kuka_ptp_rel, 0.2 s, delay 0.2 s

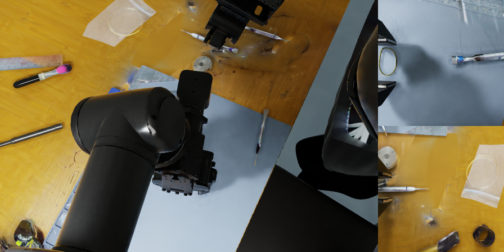R joints -9 -28 15 -97 -75 81 -45, 396 -233 34, 24 5 -97, 16 -99 -1, 26. L joints -49 16 -85 -85 88 79 36, 295 13 16, -1 -1 -100, -91 -42 1, 49. Camera 155 207 961, 19 -28 -94, -83 -56 0

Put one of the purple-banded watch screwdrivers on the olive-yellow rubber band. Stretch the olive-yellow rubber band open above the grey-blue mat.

R: PTP_REL {A1 -1.41, A2 -2.97, A3 4.43, A4 0.89, A5 -3.58, A6 -3.75, A7 -0.89}
R: GRIP(0.0)
L: PTP_REL {A1 -1.90, A2 0.01, A3 -2.75, A4 -0.10, A5 1.36, A6 -1.95, A7 -0.76}
L: GRIP(20.5)
